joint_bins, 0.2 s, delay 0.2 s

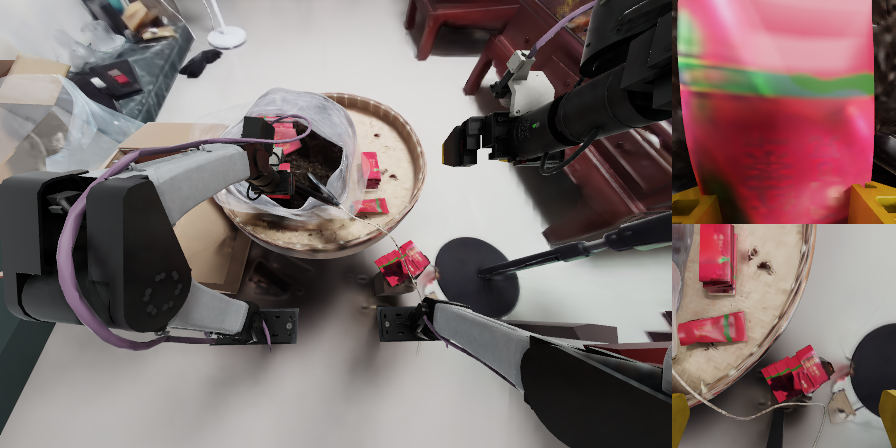R joints -12 78 97 -83 -7 -12, 279 -248 728, 45 2 -89, 3 -100 -1, 94. L joints -6 98 62 -33 -2 -6, 376 175 493, 37 0 -93, 0 -100 0, 52. Camera 33 12 990, 41 -2 -91, -2 -100 1

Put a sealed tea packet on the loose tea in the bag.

128 128 128 128 128 128 255 128 128 128 128 128 128 127
